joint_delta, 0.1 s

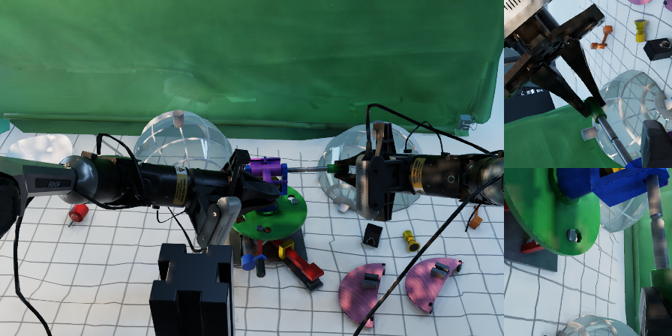R joints 0 105 -62 -87 -47 -8, 447 -139 154, 55 72 -41, 55 6 83, 14. L joints -22 108 -64 79 -48 41, 376 -24 155, 29 -90 -34, -5 34 -94, 9. Camera -228 -36 718, 76 5 -64, 6 -100 0

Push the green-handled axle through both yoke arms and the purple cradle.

R506499499503506502497 L500500500500500500491
